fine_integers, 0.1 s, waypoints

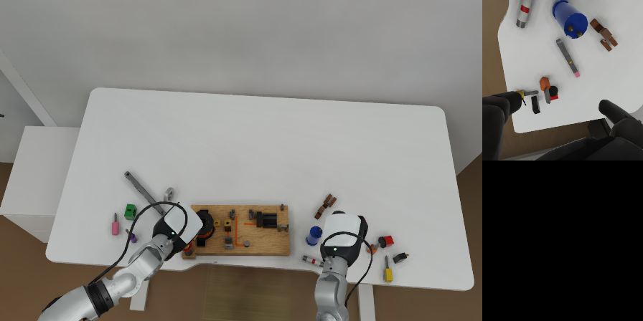R 308 -288 166, 29 -42 -86, 96 10 27, 85, tips -8 59 198, -16 164 200, -17 98 120, -37 101 116, -58 103 121. L 313 123 138, 21 16 -97, 71 -70 4, 31, tips -6 81 198, -5 126 203, 5 92 124, 26 97 121, 46 101 126. Camera -3 -30 1193, 45 0 -89, 0 -100 0
30781,-28824,16566,18155,18894,-1437,8493,-760,5886,19822,-1551,16379,20039,-1686,9787,12016,-3748,10092,11624,-5790,10279,12055,31274,12316,13797,-28090,-11899,-3910,3086,-565,8051,19849,-478,12646,20261,519,9191,12443,2552,9735,12125,4555,10059,12586

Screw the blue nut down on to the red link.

30744,-28783,16629,18200,18846,-1419,8949,-762,5898,19822,-1533,16210,20041,-1686,9788,12015,-3748,10092,11623,-5790,10279,12055,30952,11906,13569,-28153,-12050,-3716,0,-565,8048,19850,-480,12623,20250,519,9191,12443,2552,9736,12125,4555,10059,12586
